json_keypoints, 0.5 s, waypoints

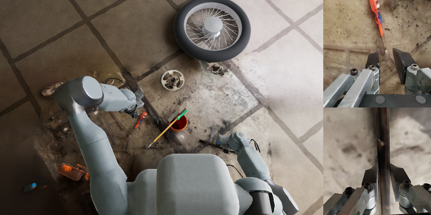R 256 -324 15, 0 0 -100, 95 -32 0, 17. L 412 240 218, 0 0 -100, -71 -70 1, 19. Camera 57 59 1498, 31 1 -95, 1 -100 -1
{"right": {"points": [255.9, -324.0, 135.0, 238.5, -318.4, 15.0, 273.3, -330.3, 15.0]}, "left": {"points": [412.1, 240.2, 338.4, 397.8, 225.9, 218.6, 425.7, 253.5, 218.3]}}

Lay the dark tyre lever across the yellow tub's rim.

{"right": {"points": [278.7, -278.5, 199.1, 268.8, -277.8, 79.1, 288.7, -280.1, 79.1]}, "left": {"points": [412.4, 240.3, 338.3, 397.8, 226.2, 218.4, 426.4, 253.8, 218.3]}}
